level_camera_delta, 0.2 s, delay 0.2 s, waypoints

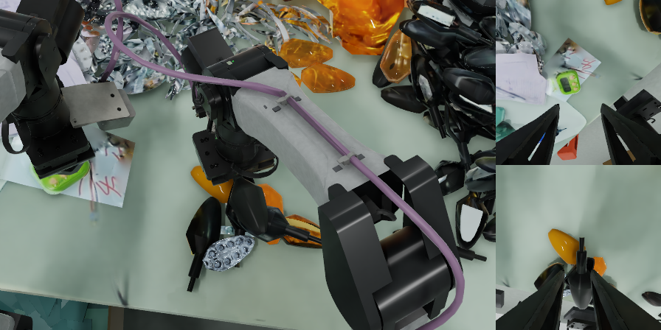R 50 769 282, 2 100 -4, 94 -1 35, 35. L -176 700 280, 0 100 -1, 46 -1 -89, 57. Camera 839, 8 93 35, 100 -9 0

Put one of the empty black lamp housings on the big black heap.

R498518512504503502499 L500501500499499500499
